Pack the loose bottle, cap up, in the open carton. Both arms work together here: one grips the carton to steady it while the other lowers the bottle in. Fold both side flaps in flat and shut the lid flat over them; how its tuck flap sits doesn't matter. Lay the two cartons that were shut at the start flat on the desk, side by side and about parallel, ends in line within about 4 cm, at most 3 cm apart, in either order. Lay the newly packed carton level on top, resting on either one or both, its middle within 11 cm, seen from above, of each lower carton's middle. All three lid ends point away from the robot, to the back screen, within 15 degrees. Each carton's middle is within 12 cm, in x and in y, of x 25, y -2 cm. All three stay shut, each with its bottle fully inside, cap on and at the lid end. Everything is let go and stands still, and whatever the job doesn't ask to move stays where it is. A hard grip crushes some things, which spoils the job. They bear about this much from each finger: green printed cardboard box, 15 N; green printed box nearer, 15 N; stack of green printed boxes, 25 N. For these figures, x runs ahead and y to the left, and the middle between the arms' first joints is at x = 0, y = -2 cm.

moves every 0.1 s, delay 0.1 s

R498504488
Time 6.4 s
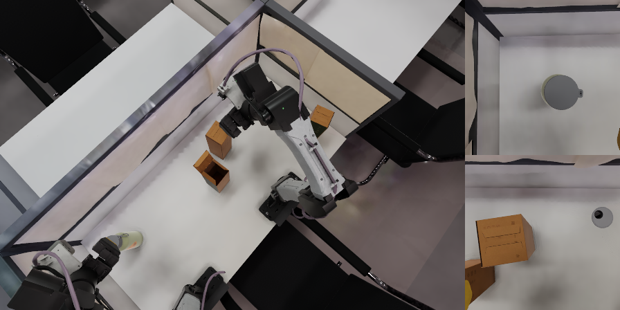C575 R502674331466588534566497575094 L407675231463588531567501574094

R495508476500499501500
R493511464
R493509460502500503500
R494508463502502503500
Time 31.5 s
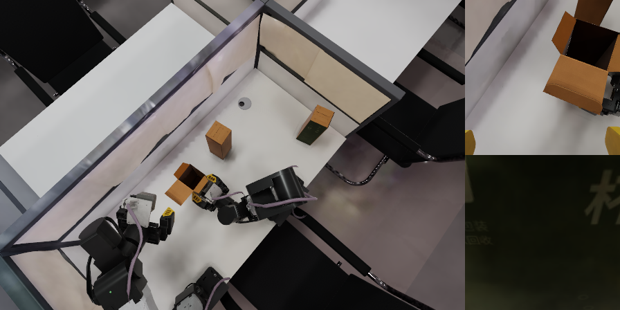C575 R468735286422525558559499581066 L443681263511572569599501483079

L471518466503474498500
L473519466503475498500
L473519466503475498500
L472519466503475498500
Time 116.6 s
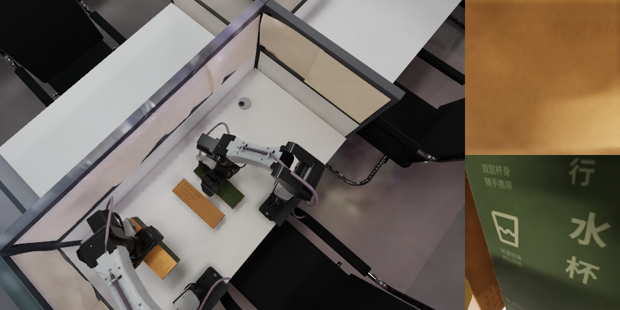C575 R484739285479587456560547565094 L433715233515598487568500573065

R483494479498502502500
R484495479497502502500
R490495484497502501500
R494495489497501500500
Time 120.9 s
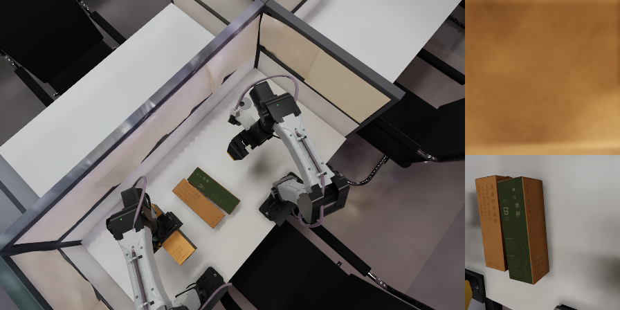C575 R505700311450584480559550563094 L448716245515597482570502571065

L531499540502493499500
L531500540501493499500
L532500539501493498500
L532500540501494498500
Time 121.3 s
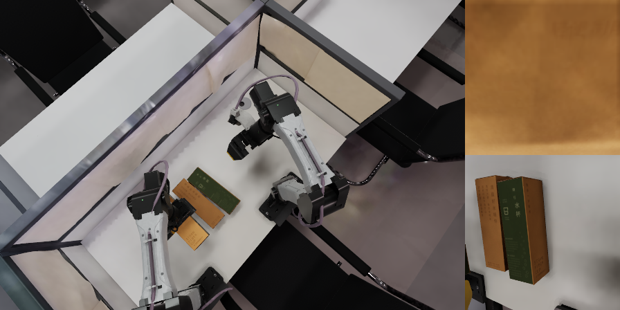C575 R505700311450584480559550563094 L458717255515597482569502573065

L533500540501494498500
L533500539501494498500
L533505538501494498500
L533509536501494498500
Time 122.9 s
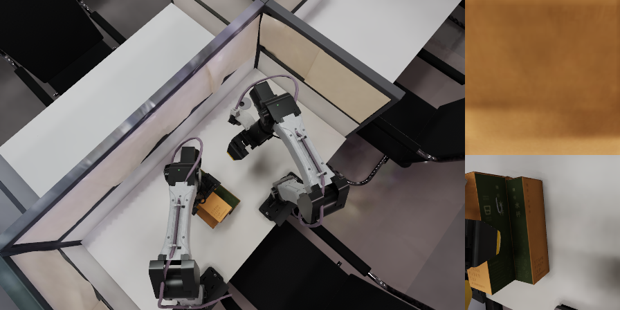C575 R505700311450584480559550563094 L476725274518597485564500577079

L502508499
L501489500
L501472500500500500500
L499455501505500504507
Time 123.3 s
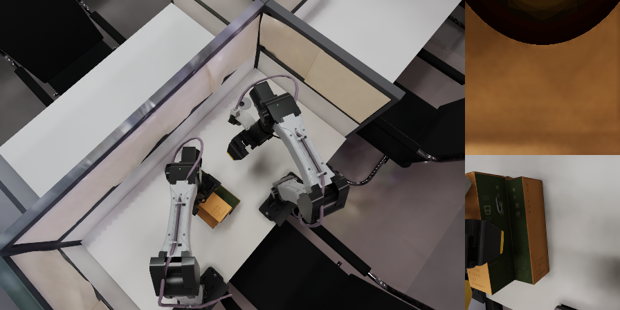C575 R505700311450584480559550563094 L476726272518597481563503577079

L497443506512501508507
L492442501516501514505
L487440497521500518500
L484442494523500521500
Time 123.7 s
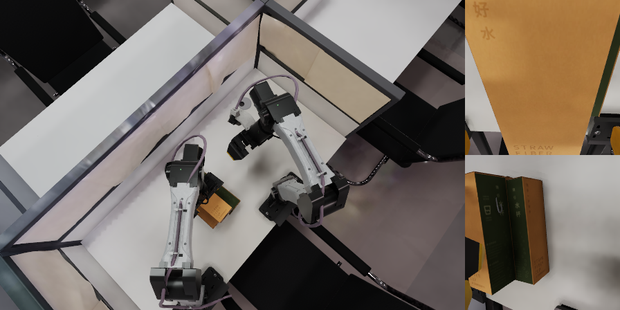C575 R505700311450584480559550563094 L477714271513598485564503576086

L482446492522499522500
L482456493518499520500
L482465495514498517500
L485476497509498512500
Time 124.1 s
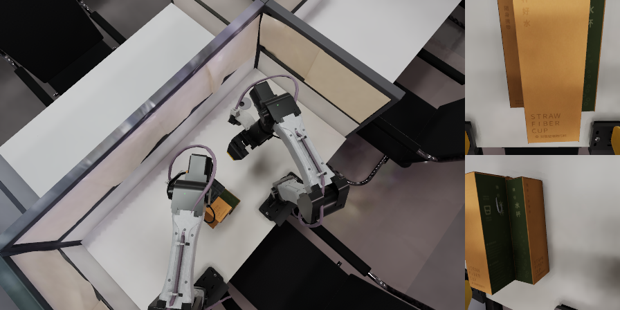C575 R505700311450584480559550563094 L475701269496600504565500576087

L488482498506498508500
L491484499506499505500
L492484499506499504500
L493484499506500503500
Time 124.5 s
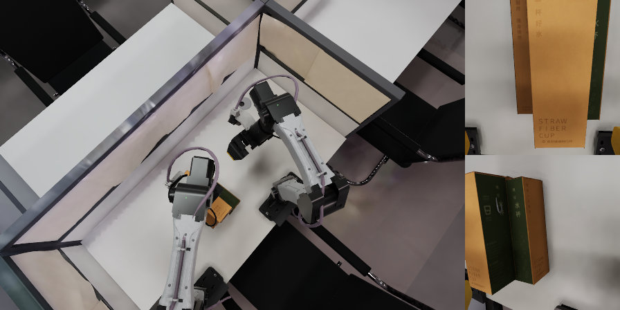C575 R505700311450584480559550563094 L473700269490599505564502577087

L494484499505500503500
L495486499505500503500
L496490501504500502500
L498494501
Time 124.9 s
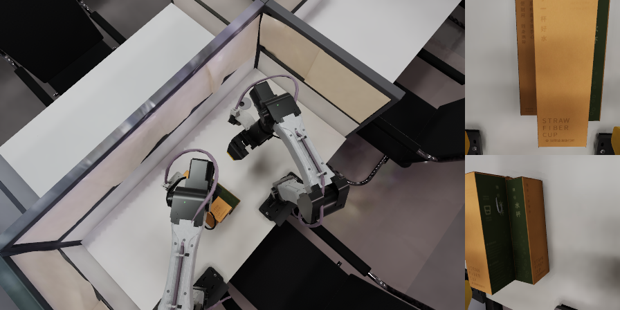C575 R505700311450584480559550563094 L472697268488599508564501577087

L500497502
hold
hold
hold
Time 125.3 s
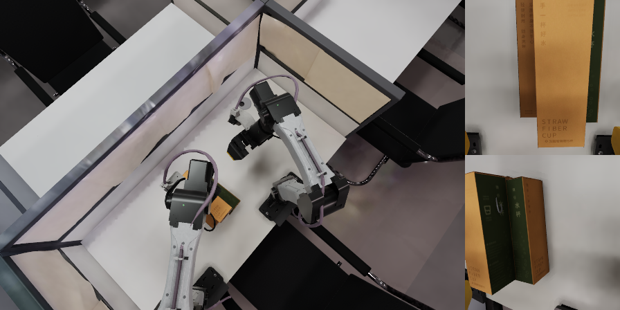C575 R505700311450584480559550563094 L471696269487599511564500577087

hold
hold
hold
hold
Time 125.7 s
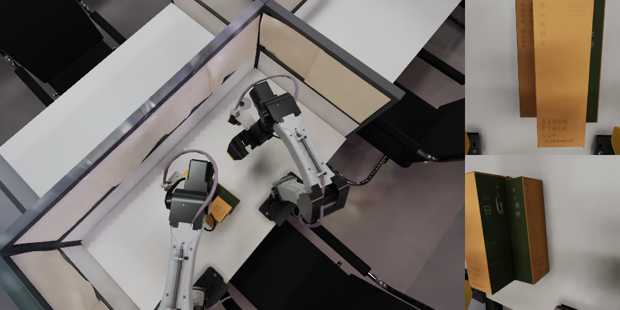C575 R505700311450584480559550563094 L471696269487599511564500577087

hold
hold
hold
hold
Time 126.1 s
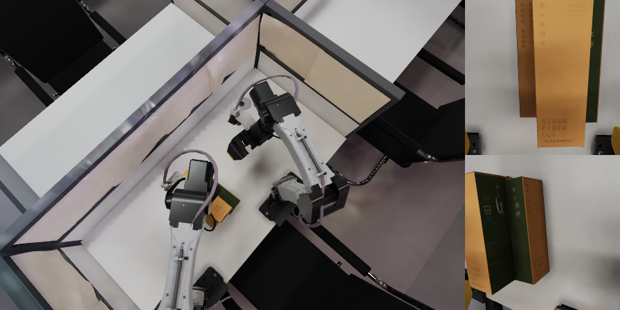C575 R505700311450584480559550563094 L471696269487599511564500577087

hold
hold
hold
hold
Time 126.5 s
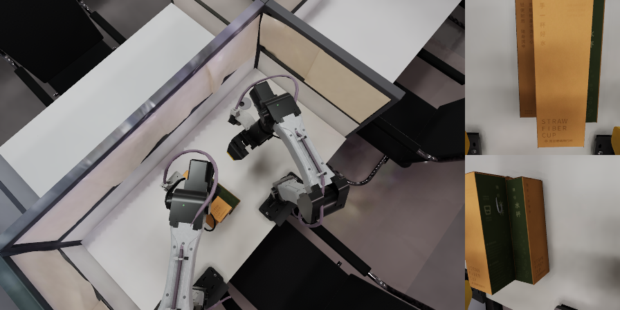C575 R505700311450584480559550563094 L471696269487599511564500577087

done
